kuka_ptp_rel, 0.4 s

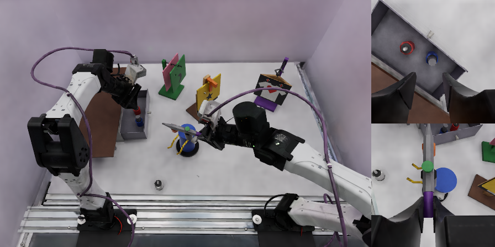R joints 47 62 51 -14 -17 -19, 214 -22 225, 38 83 -41, 92 -33 18, 13. L joints -2 103 92 -54 25 39, 405 238 153, 36 -44 -82, -73 -68 5, 41. Camera -133 7 827, 54 2 -84, 1 -100 -3

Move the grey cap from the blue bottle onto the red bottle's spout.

R: GRIP(0.0)
L: PTP_REL {A1 0.46, A2 0.60, A3 -7.67, A4 6.68, A5 1.42, A6 1.89}
L: GRIP(40.7)
